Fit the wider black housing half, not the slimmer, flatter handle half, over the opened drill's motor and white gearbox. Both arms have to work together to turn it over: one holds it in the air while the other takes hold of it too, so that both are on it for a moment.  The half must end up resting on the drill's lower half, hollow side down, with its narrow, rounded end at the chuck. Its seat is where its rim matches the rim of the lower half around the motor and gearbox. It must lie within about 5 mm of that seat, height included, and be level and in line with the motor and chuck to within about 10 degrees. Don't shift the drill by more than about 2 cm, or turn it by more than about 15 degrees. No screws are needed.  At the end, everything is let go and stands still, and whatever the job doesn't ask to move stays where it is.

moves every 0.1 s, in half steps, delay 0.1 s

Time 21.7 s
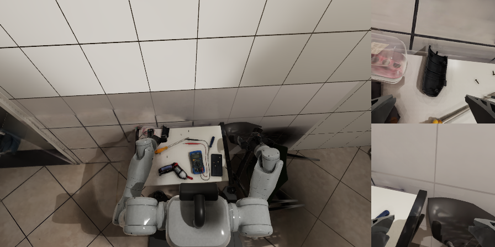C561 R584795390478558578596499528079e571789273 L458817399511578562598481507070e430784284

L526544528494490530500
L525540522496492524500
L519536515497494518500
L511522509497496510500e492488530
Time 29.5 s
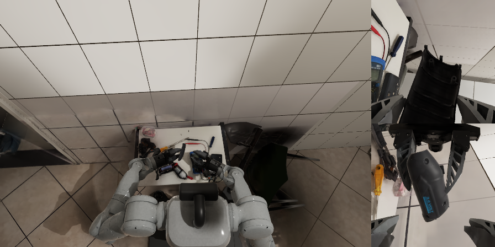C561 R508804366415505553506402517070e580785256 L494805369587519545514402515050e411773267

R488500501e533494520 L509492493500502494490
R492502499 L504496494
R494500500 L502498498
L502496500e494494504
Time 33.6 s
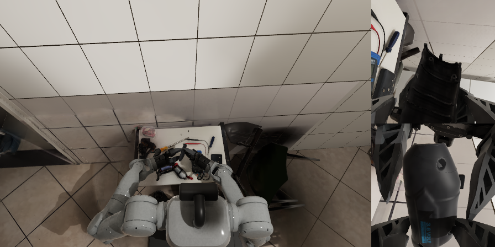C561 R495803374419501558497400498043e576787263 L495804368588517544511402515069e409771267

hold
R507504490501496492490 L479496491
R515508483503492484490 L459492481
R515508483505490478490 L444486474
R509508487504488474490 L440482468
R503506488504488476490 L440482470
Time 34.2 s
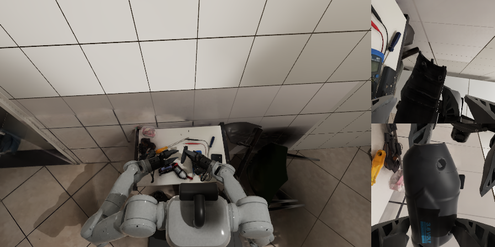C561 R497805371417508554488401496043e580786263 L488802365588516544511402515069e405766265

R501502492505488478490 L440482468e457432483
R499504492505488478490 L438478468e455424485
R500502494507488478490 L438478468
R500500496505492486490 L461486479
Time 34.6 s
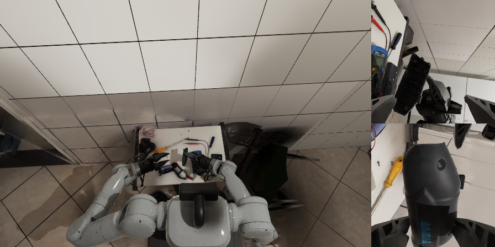C561 R497807369415523547470405492043e584785265 L474797358588516544511402514069e397752260

R498502496503492486490 L461486479
R496506494503490480490 L450478473
R498502494508490476490e528490528 L442476472e481436483
R496504494508486472490e534486536 L446480472e487446481
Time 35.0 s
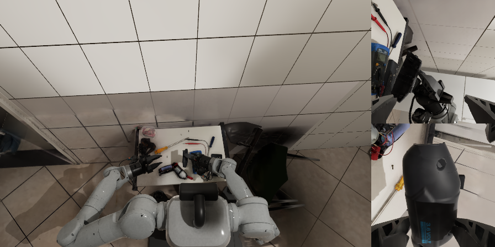C561 R497809367416533542458410488043e587784269 L465792353588516544511402514069e393743256

R497508492506482468490 L452484473
R494506494508482466490 L469494484
R494504494508482466490 L486500497
R494504494508482466490e526480560 Le489474515
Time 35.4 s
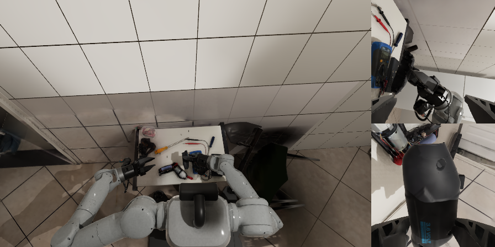C561 R497813365421551534440423479043e591782276 L458789349588517544511402515069e392737253

R494504496508482468490e532476566 Le487470519
R496508496508480466490
R494506496508480466490
R492504495508482466490e502482564
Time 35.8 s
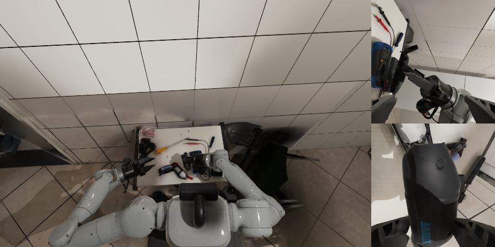C561 R497816364432568527427440467043e594780287 L457789349588517544511402515069e391734255

R490504495508482468490e503476570 Le491476517
R496508498508482466490 Le491476517
R494508498508482466490
R490508495506482466490e482478567
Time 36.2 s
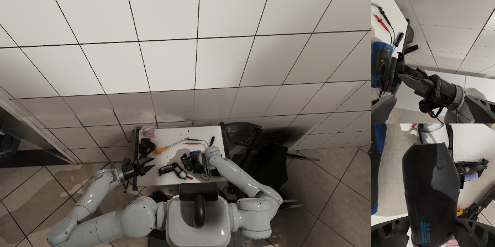C561 R497818363446580524420459457043e593777297 L457790349588517544512402515069e390732257

R490510495506482466490e485468575
R496512502508480464490
R494514500508480466490
R492516497506482466490e468470562
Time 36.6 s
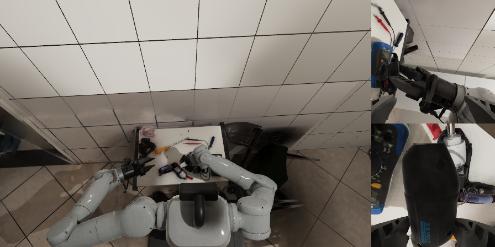C561 R496821361467592522419484444043e588773311 L457790349588517544511402515069e390732257

R492518495506484468490e470460566
R498508504507488478490
R498508504503494490490
R500510502500498494490e498474528 Le498492506
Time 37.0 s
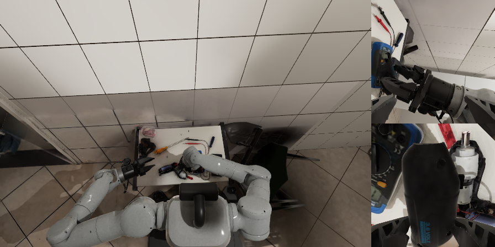C561 R495824361481596523423500436043e582768320 L457790349588517544511402515069e390732257

R500512500500498494490e500466532 Le498492506
R504510504503496492490
R504510504502496494490
R500510500500496496490e496474524
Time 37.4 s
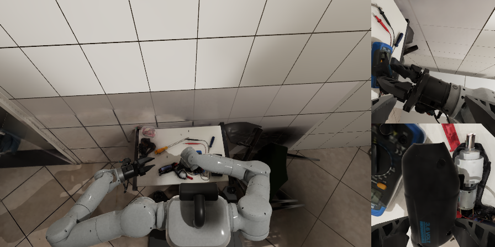C561 R495826361485596523424503435043e582764324 L457790349588517544511402515069e390731258

R500508500500498496490e498466530
R504502506
hold
hold
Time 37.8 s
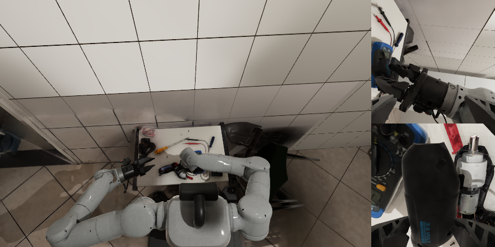C561 R495828361487596523425505434043e581760328 L457790349588517544511402515069e390731258

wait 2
R490502493
R483504489
R471508480e475484520
R464512476e468478526
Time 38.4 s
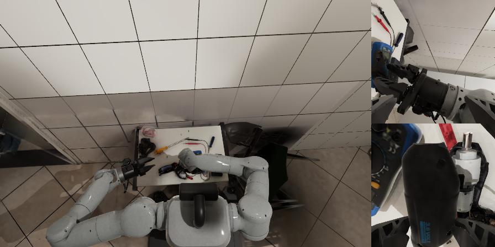C561 R492828359486596523425505434043e579760328 L457790349588517544511402515069e390731258

R465518482
R471526484
R481526487
R491526489e488494507
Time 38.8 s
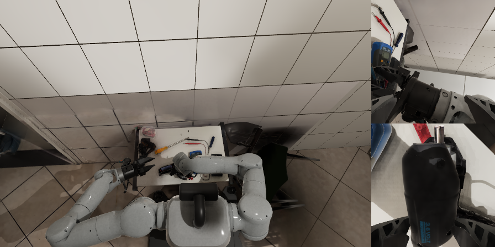C561 R486832356486596523425505434043e573759331 L457790349588517544511402515069e390731258

R496526496e491490509
R502524502
R500516502
R500512500
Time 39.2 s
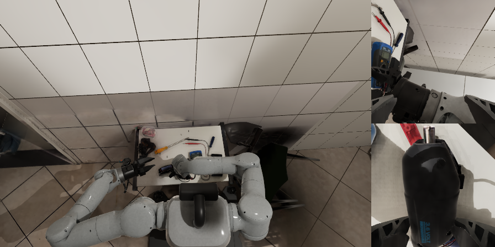C561 R485837355486596523425505434043e571758332 L457790349588517544511402515069e390731258

R498512498
R500514498
R500512498
R500512498e498492506
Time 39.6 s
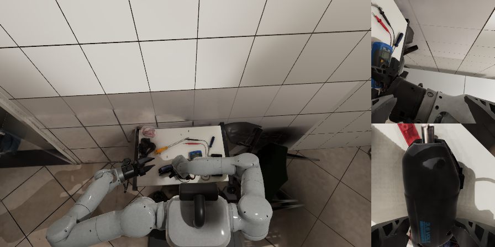C561 R485839355487596523425505434043e571759331 L457790349588517544511402515069e390731258

R500512498e496492506
R502508502
R504508500
R506508500
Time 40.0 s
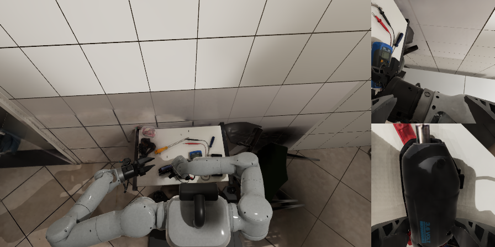C561 R484840355486596523425505434043e570758332 L457790349588517544511402515069e390731258

R506506498
R506506498
R506506498
R506506498
R506506498
R506506498
R506502498
R508496499
R508498499
R504502500
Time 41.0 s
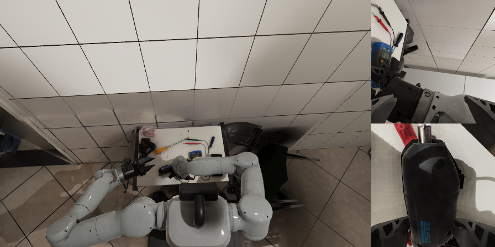C561 R485840355486596523425505434043e570758332 L457790349588517544511402515069e390731258

R502504500
R502508500
R504506500
R504506498
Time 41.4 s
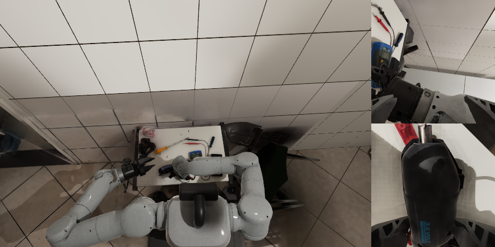C561 R484840355486596523425505434043e570758332 L457790349588517544511402515069e390731258

R504506498
R504506498
R506506498
R506506498
R504506498
R506506498
R506502498
R506500498
R504500498
R504500498
R504502498500502500520
R504502498500502500520
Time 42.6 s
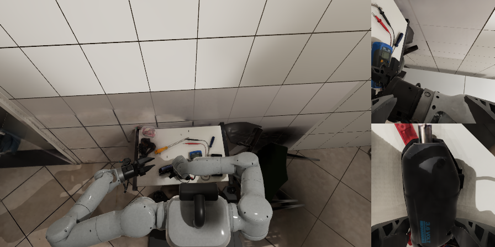C561 R485840355486596523425505434044e570758332 L457790349588517544511402515069e390731258

R504502498500500500518
hold
hold
hold
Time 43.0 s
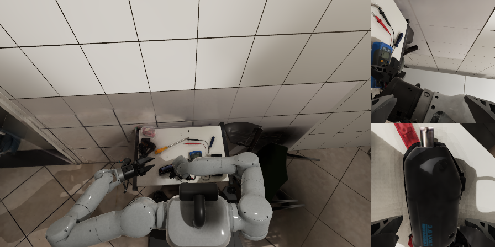C561 R485840355486596523425505434062e571758332 L457790349588517544511402515069e390731258

hold
R500476498
R500454496
R504428494
R509416489
R509416485
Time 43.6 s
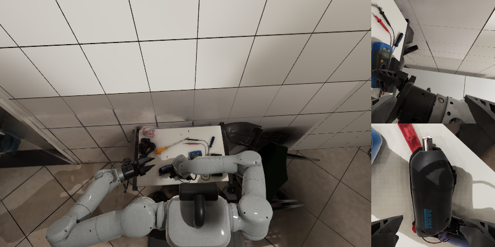C561 R487831352487597522425505434062e573755333 L457790349588517544511402515069e390731258

R509422485e515448523
R505452492e507458518
R504480506
R504498504
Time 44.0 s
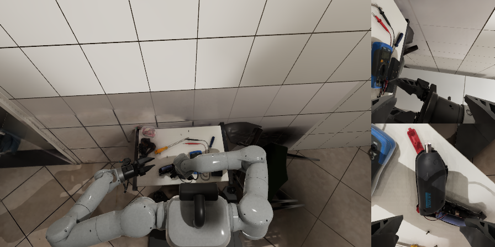C561 R488819349486596523425505434062e576748336 L457790349588517544511402515069e390731258

hold
hold
hold
hold
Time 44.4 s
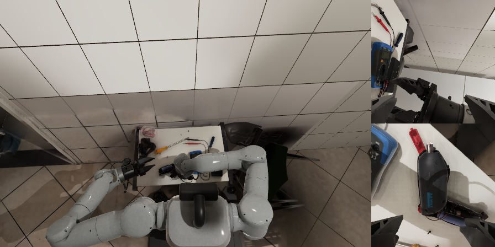C561 R488819350486596523425505434062e576748337 L457790349588517544511402515069e390731258

hold
hold
hold
hold
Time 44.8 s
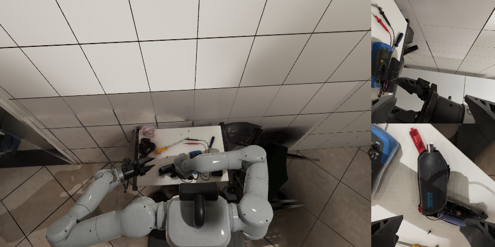C561 R488819350486596523425505434062e576748337 L457790349588517544511402515069e390731258

hold
hold
hold
hold
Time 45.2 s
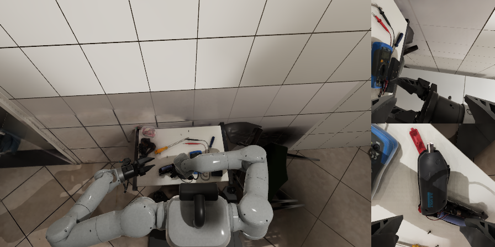C561 R488819350486596523425505434062e576748337 L457790349588517544511402515069e390731258

hold
hold
hold
hold
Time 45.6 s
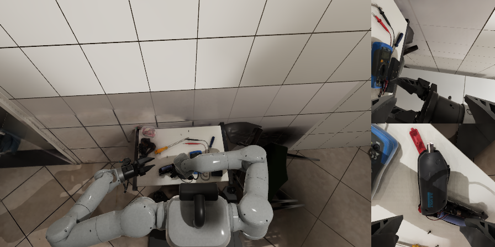C561 R488819350486596523425505434062e576748337 L457790349588517544511402515069e390731258

done
